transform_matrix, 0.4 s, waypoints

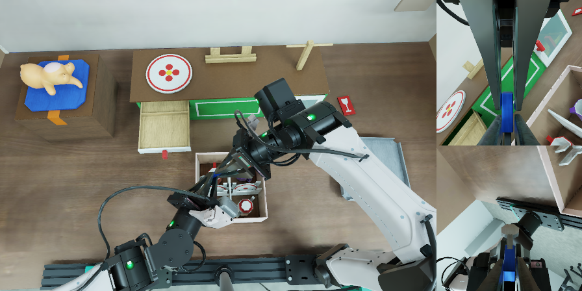R 215 12 242, -23 77 -60, -47 -63 -62, 7. L 202 38 226, 86 -46 -20, -48 -62 -62, 7. Camera 68 28 791, 35 -1 -94, -3 -100 0
right matrix: 0.850 -0.472 -0.232 0.215 -0.138 -0.625 0.768 0.012 -0.508 -0.621 -0.597 0.242; gripper: 0.007
left matrix: -0.161 -0.478 0.863 0.202 -0.632 -0.622 -0.462 0.038 0.758 -0.620 -0.202 0.226; gripper: 0.007

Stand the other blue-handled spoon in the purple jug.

right gripper: 0.003
left matrix: -0.161 -0.478 0.863 0.202 -0.633 -0.621 -0.462 0.038 0.757 -0.621 -0.202 0.226; gripper: 0.005
